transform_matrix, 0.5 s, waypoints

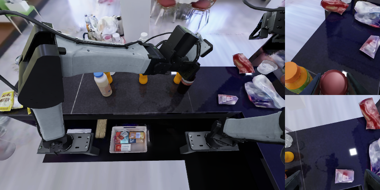R 269 -411 323, 54 -11 -83, -20 -98 0, 70. L 256 -224 202, 38 -78 -50, -90 -44 0, 28. Camera -88 0 554, 51 -2 -86, -2 -100 2
right matrix: 0.816 -0.201 0.542 0.269 -0.165 -0.980 -0.115 -0.411 0.554 0.004 -0.833 0.323; gripper: 0.070
left matrix: 0.221 -0.899 0.379 0.256 -0.443 -0.438 -0.782 -0.224 0.869 0.005 -0.495 0.202; gripper: 0.028

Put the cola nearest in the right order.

right matrix: 0.816 -0.200 0.543 0.269 -0.165 -0.980 -0.114 -0.411 0.555 0.003 -0.832 0.323
left matrix: 0.224 -0.903 0.367 0.255 -0.469 -0.430 -0.772 -0.221 0.855 0.001 -0.519 0.187; gripper: 0.000
